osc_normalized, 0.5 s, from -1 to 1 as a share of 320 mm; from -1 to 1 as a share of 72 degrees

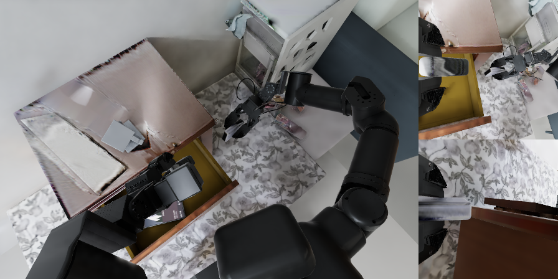R 423 -241 204, -3 75 -66, 99 12 10, 32. L 327 45 579, 27 -49 -83, -94 7 -34, 27. Camera 176 53 1167, 27 -19 -94, -59 -81 0

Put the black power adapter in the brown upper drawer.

[-0.041, -0.411, -0.465, -0.257, 0.081, -0.272, 1.00, 0.000, 0.000, 0.000, 0.000, 0.000, 0.000, 1.00]
